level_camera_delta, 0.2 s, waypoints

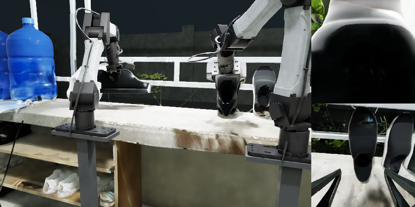R 287 74 965, 28 54 79, 95 -5 -30, 98. L -188 112 1178, 17 98 -3, -1 -3 -100, 69. Camera 241, 0 18 98, 100 0 0

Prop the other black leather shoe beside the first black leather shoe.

R501499499500501500501 L500498500502500500459
